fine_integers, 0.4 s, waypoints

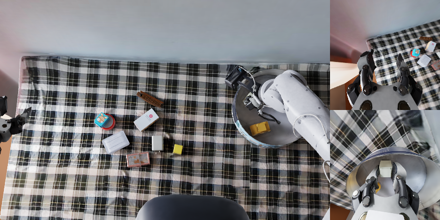R 534 -227 36, 16 20 -97, 80 -60 1, 33. L 408 466 217, 82 -22 -53, -26 -97 0, 60. Camera 187 30 1256, 23 2 -97, 8 -100 0
53358,-22719,3638,-26974,-13458,-3511,3337,40806,46561,21697,26229,-3500,14485,5960

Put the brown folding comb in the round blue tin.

53424,-22490,3705,-26956,-13471,-3518,4766,40876,46613,21761,26274,-3508,14497,5968
